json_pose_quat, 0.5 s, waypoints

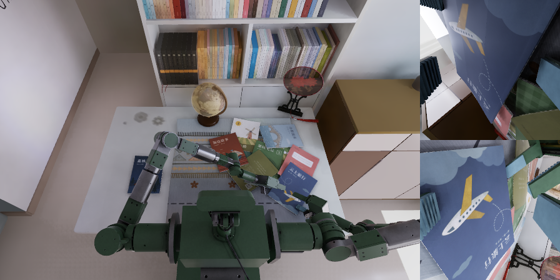R 216 -379 57, 64 57 -52, 38 35 85, 84. L 296 -288 50, 0 -78 -63, 43 56 -70, 86. Camera -191 36 1191, 56 1 -83, 0 -100 -1
{"right": {"position": [0.216, -0.379, 0.057], "rotation": [0.201, 0.354, 0.797, 0.447], "gripper": 0.084}, "left": {"position": [0.296, -0.288, 0.050], "rotation": [0.095, 0.199, 0.879, -0.422], "gripper": 0.086}}

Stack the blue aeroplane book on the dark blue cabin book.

{"right": {"position": [0.215, -0.380, 0.055], "rotation": [0.201, 0.353, 0.797, 0.446], "gripper": 0.086}, "left": {"position": [0.285, -0.299, 0.050], "rotation": [0.099, 0.198, 0.879, -0.422]}}
